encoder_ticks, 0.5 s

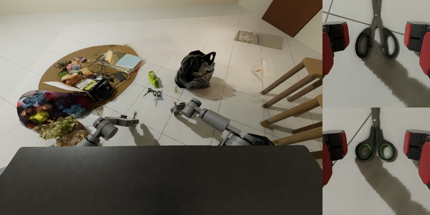R joints 132 -105 38 38 8 -57 -140, 677 -173 54, 42 6 -90, 16 -99 1, 106. L joints -82 -91 124 -100 17 69 -24, 566 289 54, 45 -9 -89, -23 -97 -2, 106. Torso joints 35. Base. Camera 139 1 960, 53 0 -85, -1 -100 0
3546,856,2477,2480,2137,1402,460,106,1119,1009,3459,908,2236,2831,1770,106,35,0,0,2048

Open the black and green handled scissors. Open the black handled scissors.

3563,867,2422,2456,2192,1428,472,106,1116,1005,3459,929,2241,2818,1765,106,35,0,0,2048
